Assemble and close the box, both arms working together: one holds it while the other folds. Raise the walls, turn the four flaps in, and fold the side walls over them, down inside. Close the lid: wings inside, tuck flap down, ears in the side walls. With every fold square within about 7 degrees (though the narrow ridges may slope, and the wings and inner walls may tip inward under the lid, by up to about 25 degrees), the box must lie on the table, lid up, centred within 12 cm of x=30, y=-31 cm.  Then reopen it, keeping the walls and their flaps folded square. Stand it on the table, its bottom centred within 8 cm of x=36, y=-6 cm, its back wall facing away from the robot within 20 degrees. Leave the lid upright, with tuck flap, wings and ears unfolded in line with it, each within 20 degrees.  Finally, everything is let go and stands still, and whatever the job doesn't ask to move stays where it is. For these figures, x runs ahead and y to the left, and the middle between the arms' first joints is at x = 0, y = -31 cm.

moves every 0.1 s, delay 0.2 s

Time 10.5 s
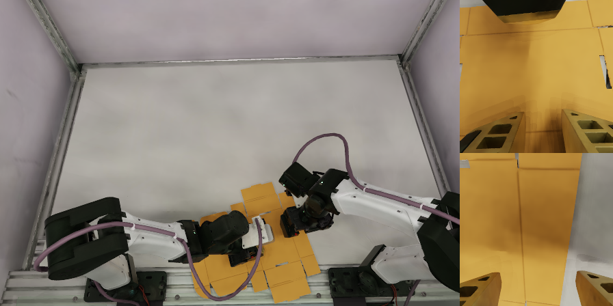C561 R537731317487599493595515527055 L511732310568571517525500403025

R504511500502502498500 L493512503
R505512499502502497500 L491514503
R506514499501502497500 L490512503
R506515499501502497500 L491509503
R506513499501502497500 L490508503
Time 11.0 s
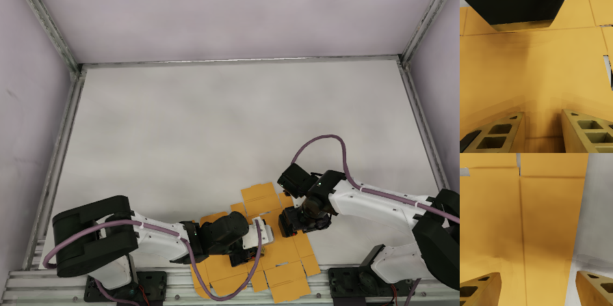C561 R536732318486599494595515527055 L512734310570570517524500403025

R506510499502502498500 L490508503
R506508499502502498500 L490508502
R506508499502502498500 L489508502
R506507499502502497500 L490508502
R506507499502502497500 L491508501
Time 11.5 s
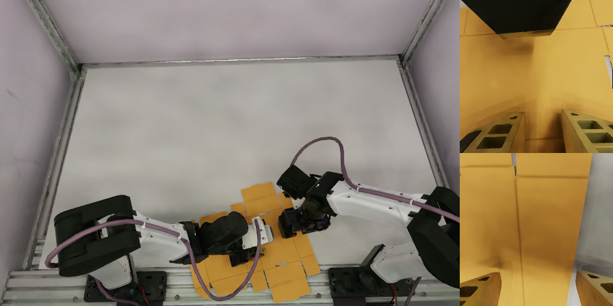C561 R536734318487599494595515527055 L512734310570569517524500403025

R505505500502502498500 L492508501499499503500
R505504499 L493508500499499503500
R505504498 L493507500499499503500
R505504498 L493507500499499504500
R505504498 L494507499499499504500
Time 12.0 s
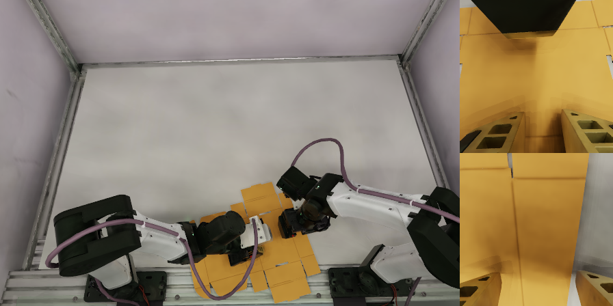C561 R536735318487599495596514525055 L512734311572568518524499403025

R505504498 L494507499499499504500
R505504498 L494507499499499504500
R505504498 L494506499499499503500
R505504498 L495506499499500503500
R505504498 L495506499499500503500
R505504498 L495506499
R505504498 L495505499
R505504498 L495505499
R505504498 L495505499
R505504498 L496505499
R505504498 L496505499
R505504498 L496505499
R505504498 L496505499
R505499499 L500506500
R505494500 L503507501
R505493500 L504507501
R503495501 L504507501
R502497501 L502507500
R500498500 L501507499
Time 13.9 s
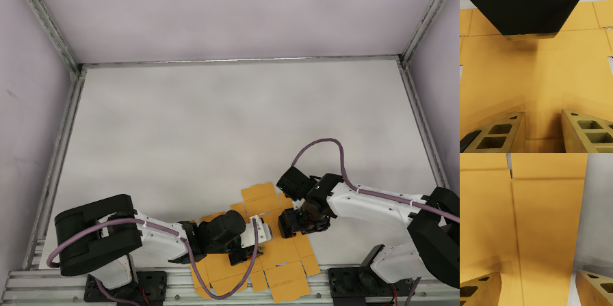C561 R536735318487599496596513525055 L512734311572567518524499403025

R499499500 L501507499
R496499499 L501507499
R494499499 L501507499
R492499499 L501507499
R491499500 L501507499
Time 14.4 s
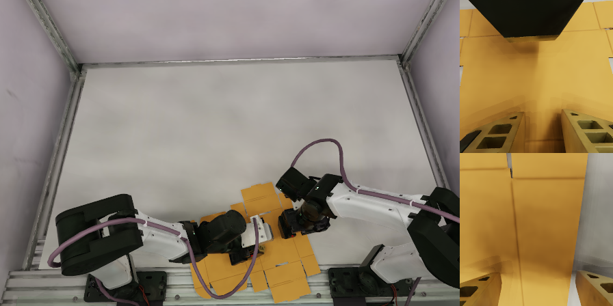C561 R536735318488599496596513525055 L512734311572568518524499403025

R491499500 L501507499
R492499500 L501507499
R493499500 L501507499
R493499499 L501507499
R493499499 L501507499
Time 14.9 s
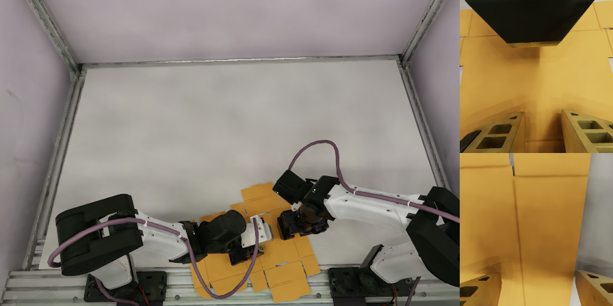C561 R536735317490600498596510525055 L512734311572568518524499403025

R494498499 L501507499
R494498499 L501507499
R495498499 L501507499
R496499500 L501507499
R497499500 L501507499
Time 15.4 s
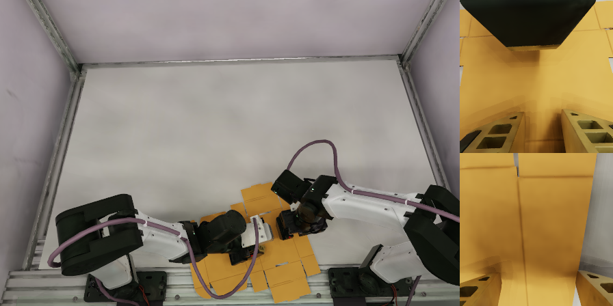C561 R535735317491600497596510525055 L512734311572568518524499403025

R497499500 L501507499
R497499500 L501507499
R497499500 L501507499
R497499500 L501507499
R497499500 L501507499
R497499500 L501507499
R497499500 L501507499
R497499500 L501507499
R498499500 L501507499
R497497500 L501507499
R497496500 L501507499
R498495500 L501507499
R498493500 L501507499
R497492500 L501507499
R497491500 L501507499
R497491500 L501507499
R497491500 L501507499
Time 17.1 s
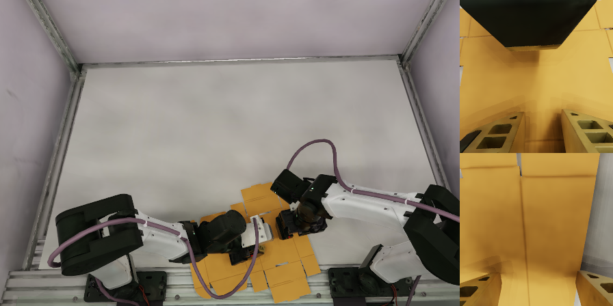C561 R535735317491600497596510525055 L512734311572568518524499403025

R497492500 L501507499
R497493500 L501507499
R497493500 L501507499
R497494500 L501507499
R497494500 L501507499
